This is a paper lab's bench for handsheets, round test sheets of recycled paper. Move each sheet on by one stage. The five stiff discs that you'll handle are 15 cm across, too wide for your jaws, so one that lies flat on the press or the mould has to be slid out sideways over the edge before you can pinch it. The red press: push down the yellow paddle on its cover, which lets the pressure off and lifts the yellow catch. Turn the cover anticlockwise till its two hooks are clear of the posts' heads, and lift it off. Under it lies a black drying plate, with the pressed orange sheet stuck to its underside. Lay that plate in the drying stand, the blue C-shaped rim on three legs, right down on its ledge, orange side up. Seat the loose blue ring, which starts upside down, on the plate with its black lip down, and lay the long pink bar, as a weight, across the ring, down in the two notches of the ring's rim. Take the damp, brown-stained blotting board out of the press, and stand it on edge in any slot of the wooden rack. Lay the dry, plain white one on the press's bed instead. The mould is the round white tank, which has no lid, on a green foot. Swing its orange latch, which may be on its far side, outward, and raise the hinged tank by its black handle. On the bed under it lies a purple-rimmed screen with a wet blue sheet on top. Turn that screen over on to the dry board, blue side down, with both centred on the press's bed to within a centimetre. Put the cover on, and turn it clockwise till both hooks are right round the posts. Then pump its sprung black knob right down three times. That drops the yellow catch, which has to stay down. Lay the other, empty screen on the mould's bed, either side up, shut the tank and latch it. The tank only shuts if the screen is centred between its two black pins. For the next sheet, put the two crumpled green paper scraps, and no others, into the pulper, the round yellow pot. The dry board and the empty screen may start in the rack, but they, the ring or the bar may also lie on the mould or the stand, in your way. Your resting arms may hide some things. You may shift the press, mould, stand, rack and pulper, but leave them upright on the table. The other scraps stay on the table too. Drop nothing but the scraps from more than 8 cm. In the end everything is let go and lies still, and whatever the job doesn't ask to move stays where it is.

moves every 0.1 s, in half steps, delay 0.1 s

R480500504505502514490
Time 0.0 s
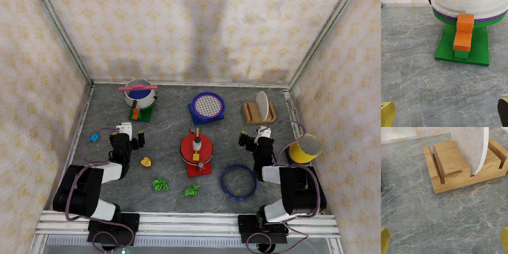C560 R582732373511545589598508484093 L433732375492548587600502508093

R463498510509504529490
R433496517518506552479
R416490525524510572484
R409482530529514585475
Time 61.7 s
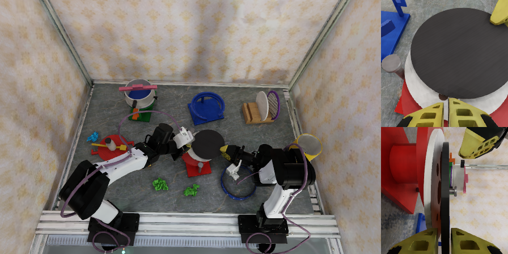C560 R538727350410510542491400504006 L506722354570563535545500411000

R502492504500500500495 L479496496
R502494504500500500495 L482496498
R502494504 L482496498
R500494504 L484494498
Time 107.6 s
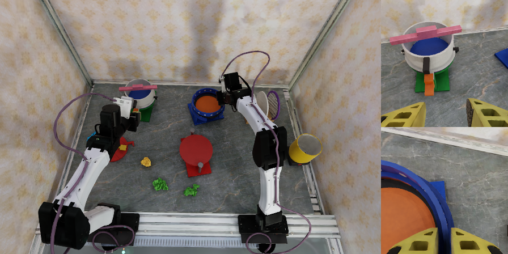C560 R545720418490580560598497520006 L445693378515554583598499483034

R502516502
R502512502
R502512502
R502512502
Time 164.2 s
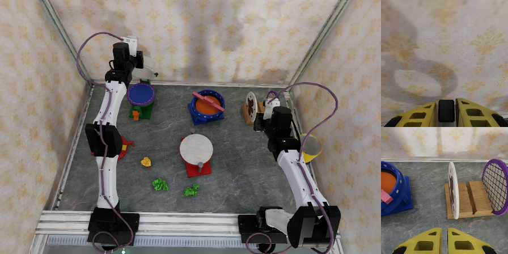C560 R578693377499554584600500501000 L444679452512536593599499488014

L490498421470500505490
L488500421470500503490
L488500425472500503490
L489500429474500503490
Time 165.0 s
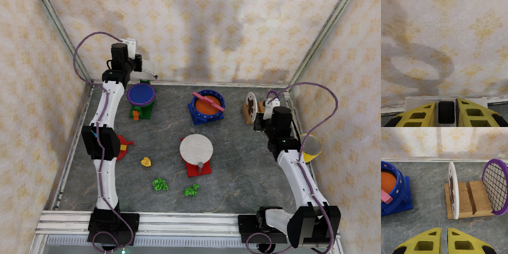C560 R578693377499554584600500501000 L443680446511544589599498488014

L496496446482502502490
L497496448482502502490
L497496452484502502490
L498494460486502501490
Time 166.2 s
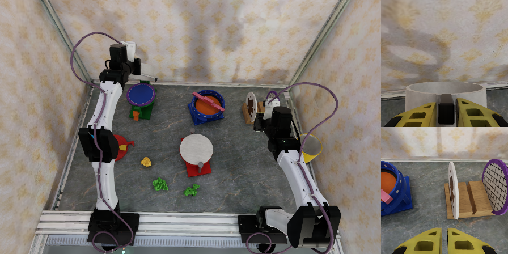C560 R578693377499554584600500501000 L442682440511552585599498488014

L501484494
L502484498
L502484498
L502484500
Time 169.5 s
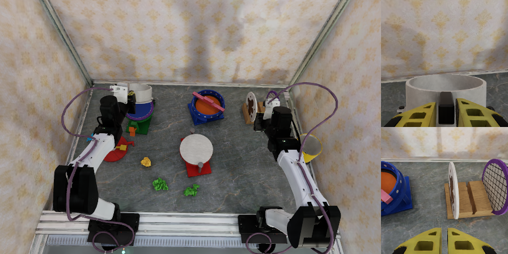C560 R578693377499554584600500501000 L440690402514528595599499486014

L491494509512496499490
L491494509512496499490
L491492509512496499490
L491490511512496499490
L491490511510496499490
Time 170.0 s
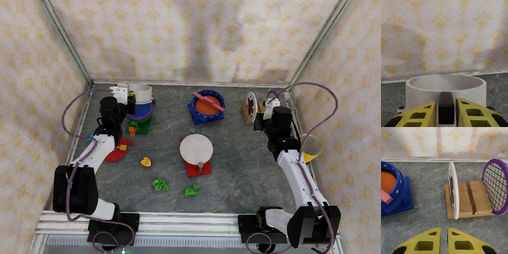C560 R578693377499554584600500501000 L440690401514527595599499486014

L491488511510496499490
L491488513508496499490
L491488513508496499490
L493488513508496499508
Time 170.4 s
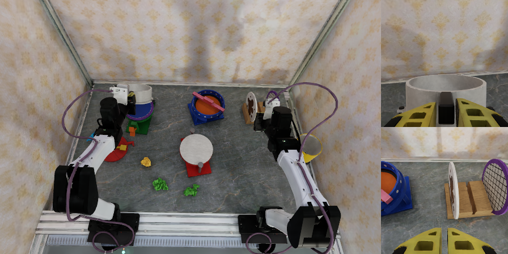C560 R578693377499554584600500501000 L440690401514526595599499486014

L493488513508496499500
L502482520498498500500
L511480527484502502500
L512470543474500505500
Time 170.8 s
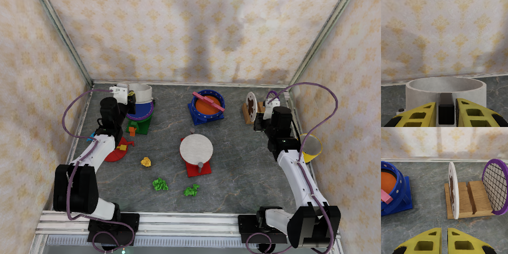C560 R578693377499554584600500501000 L440689402515525596599498485014

L514468553466500505500
L514474553462500506500
L513482551460500506500
L513486547464500506500
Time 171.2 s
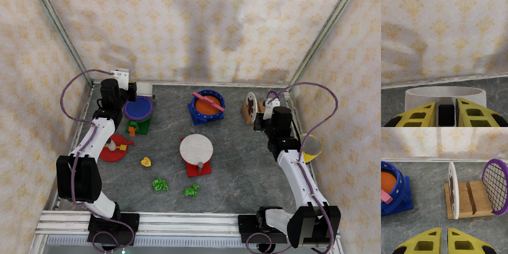C560 R578693377499554584600500501000 L441683413515536592599498485014

L513490547468498505500
L513494547474498505500
L513496549480498504500
L513500551484498506500
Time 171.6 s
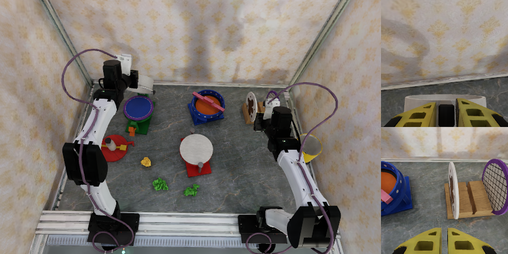C560 R578693377499554584600500501000 L443680423515546588599497485014

L513504551486498505500
L513508545486498503500
L512510537488498503500
L511514531488498503500
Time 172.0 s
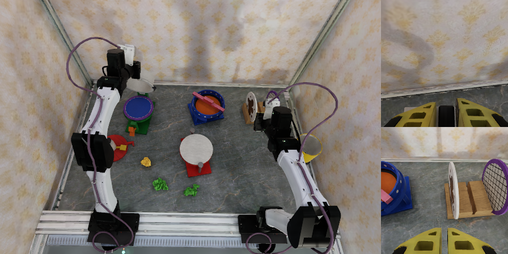C560 R578693377499554584600500501000 L444678434514548587599497485014

L511516529488498503500
L508516523488498503500
L508518517488498503500
L506518503488498503500
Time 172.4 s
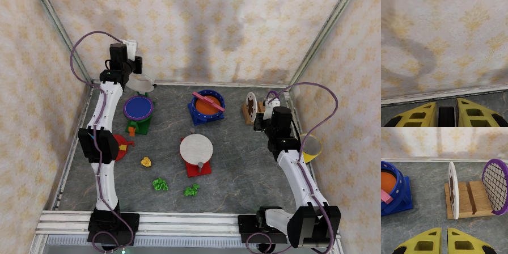C560 R578693377499554584600500501000 L445679440514549586599497485014

L506516495490498503500
L505516491490498503500
L505514491490498503500
L505514491490498503500
L505514489490498503500
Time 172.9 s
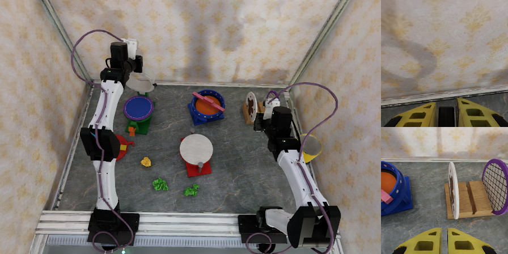C560 R578693377499554584600500501000 L445679441514549586599497485014

L503514490490498503500
L503514490492500503500
L501514490492500503500
L499514490492500503500
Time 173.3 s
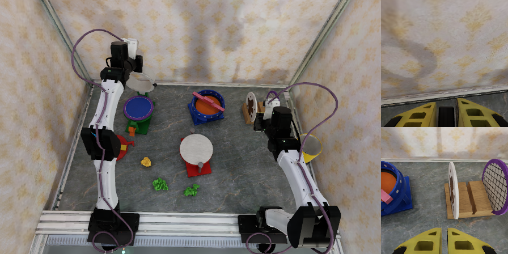C560 R578693377499554584600500501000 L445679441514550586599498485014

L499514490492498503500
L497514492492498503500
L497514492494500503500
L497514494
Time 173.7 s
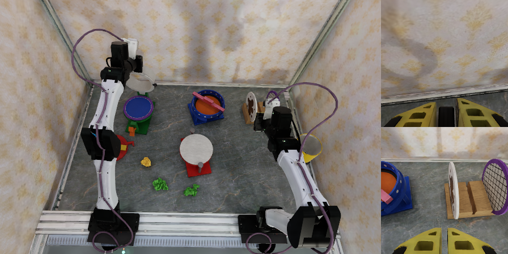C560 R578693377499554584600500501000 L445679441513551585599498486014

L500514496
L502514496
L500514496
L500514496
L500514496
L502514496
L502512496
L500502498498500500500
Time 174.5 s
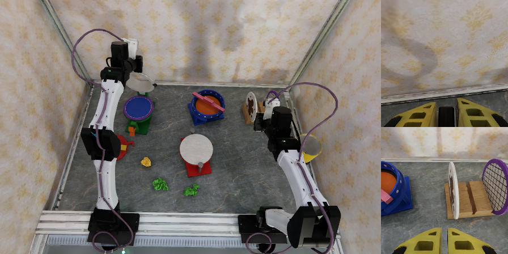C560 R578693377499554584600500501000 L445679441513551585599498486014

L498492498502500500500
L496478500506498499500
L494462501510498499500
L494446503516498498500
L492432505520498498500
L492424505524498498500
L490414505526496497500
L490414505526496497528
L490416505526498497528
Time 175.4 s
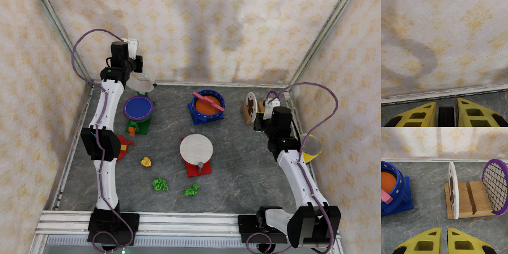C560 R578693377499554584600500501000 L445679441512550585599499486020

L494414505526498497516
L496414504526500497500
L498414504526502495500
L500414504526502495500
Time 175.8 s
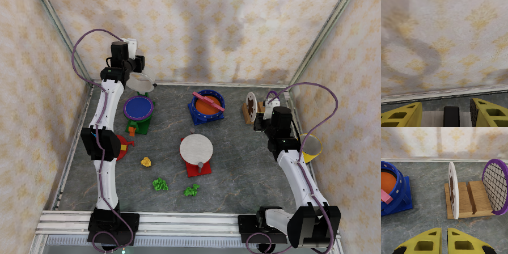C560 R578693377499554584600500501000 L444679441510551586599500488041

L499412488526502495500
L499412472524502496500
L498424446520504496500
L497440432516504496500
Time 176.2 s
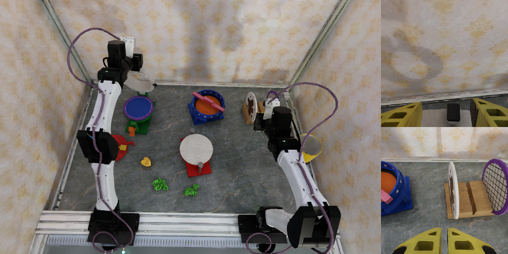C560 R578693377499554584600500501000 L443672437510546588599500489041

L496458440512504497500
L497466454512504497500
L504476481510504497500
L508492497508504497500
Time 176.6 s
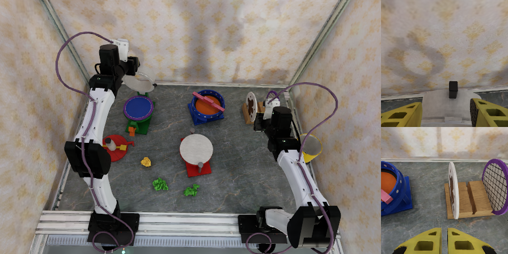C560 R578693377499554584600500501000 L441665426509543590599500489041

L509498509506504497500
L509502509504504498500
L509496509504504498500
L509496509506504497500
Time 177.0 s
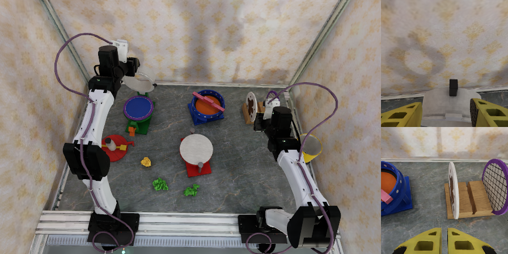C560 R578693377499554584600500501000 L440665425509543590599500490041

L509496507504504498500
L509498507
L509504505
L506504503
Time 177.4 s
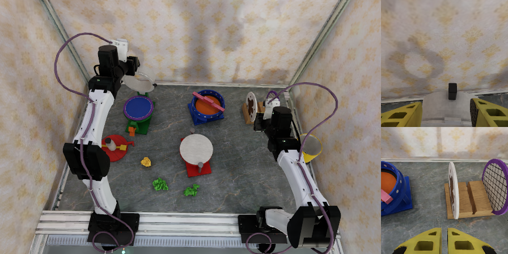C560 R578693377499554584600500501000 L441664426510540591599500489041

L504506504
L502506504
L502506504
L500506504
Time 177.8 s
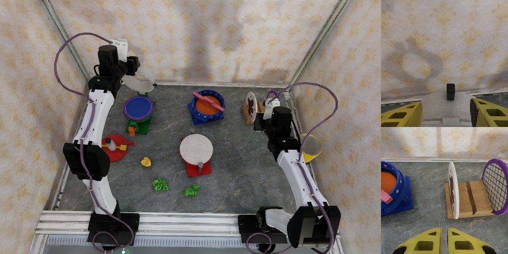C560 R578693377499554584600500501000 L441664426511540591599499488041

L500506504
L500506504
L500506504
L500506502
L500506502
L500504502
L500504502
L500504502
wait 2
L498496500
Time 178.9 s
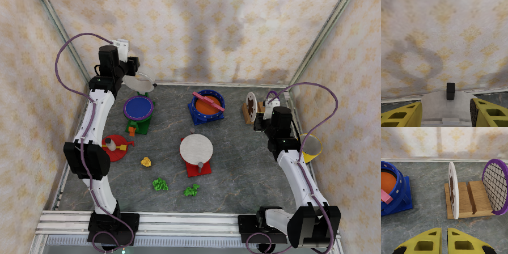C560 R578693377499554584600500501000 L441665426511541591599499488041

hold
hold
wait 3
R480498518503488490514 L489526493495506507495
R460498536506478481506 L481546488487514511495
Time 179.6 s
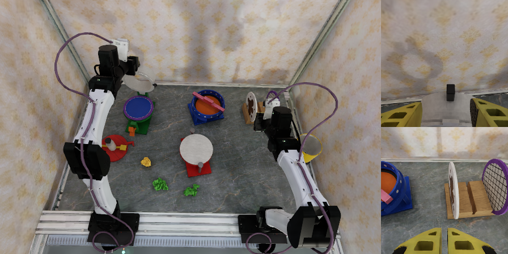C560 R578693377499554584600500501001 L441664426512540591599499488040

R424500566511462467506 L464586478478526518486
R399496589516448456500 L448622467468534525489
R384486601523442451508 L445650457462542526484
R380480599531442449505 L453652451462548524489
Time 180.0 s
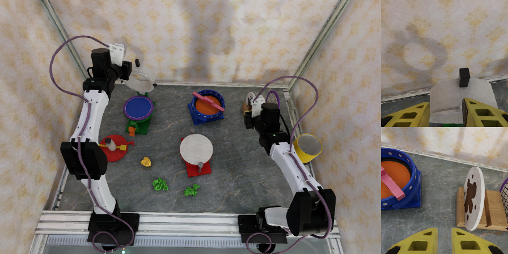C560 R566698384490555583597487520008 L434673425516548586598505479024

R375482589535442450507 L463650450466554518486
R370488582537442450505 L467658449467556511491
R367494574537444452508 L466664447468556503494
R362498569539444452505 L468664443472556497500
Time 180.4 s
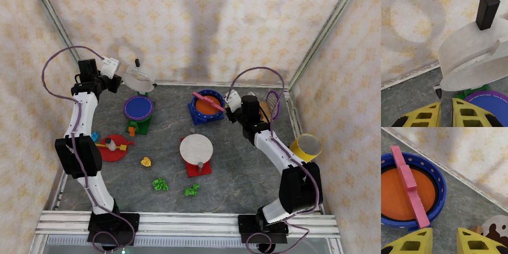C560 R547701395478550584581462545017 L424692421527561575591510459005

R357502557539446454507 L470658441479554490496
R352506549540446456505 L474652438484554486500
R351514540542448457507 L501630452488544485500
R353518533542448459505 L527610465493536487500
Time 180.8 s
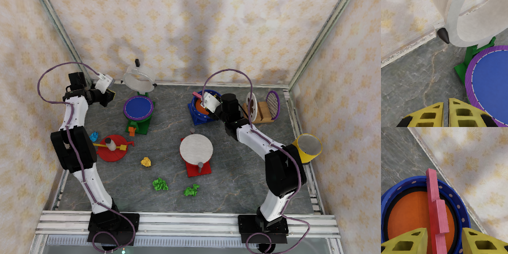C560 R525707402465545582555439557026 L413714416542566562581504441000

R353524521542450461506 L544580475493526489500
R353526515542450463500 L547556487497520492500
R352530503545452465500 L537534490499514494500
R353532497545452467500 L529526485497510494500
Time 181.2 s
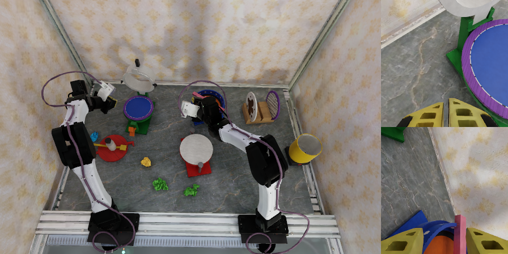C560 R503714404454541579526421556033 L415725415548566557576501435000

R356540485547454469500 L522524482495508492500
R357542481547454471500 L520524480493508493500
R360546470547456471500 L522524478493508493500
R362546464547456473500 L522524478493508493500
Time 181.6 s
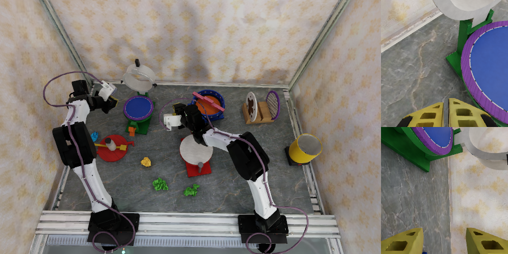C560 R482724400442536573500410544033 L416725415549566558575503434000

R382538464544462477500 L518522480493506493500
R400530468538466482500 L513512487495504494500
R438514484527478489500 L509506493
R466500498520486496500 L506504495
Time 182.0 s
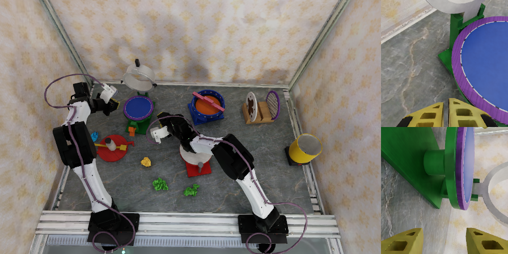C560 R466732393434532568481405526033 L417727413552565555573500432000

R482496504512492501500 L504506496
R484498506508494503500 L502504496
R486502503506494503500 L500504496
R486504503504496502500 L500504496
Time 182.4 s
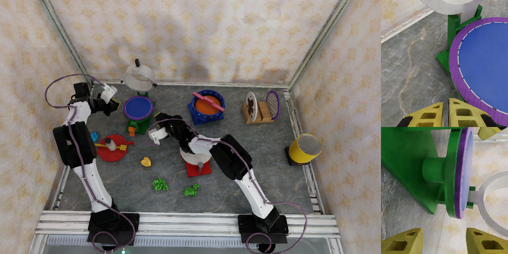C560 R464731393432529567479404521033 L418727413553565555573499431000

R490506501 L500504496
R494508501 L500504498
R496504500
hold
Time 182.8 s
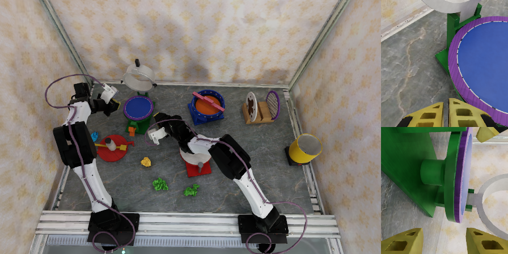C560 R463732394431528567479404519033 L418727413553565554573498431000

hold
hold
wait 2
R494498505 L504498502
R491498509 L510498501500502502500
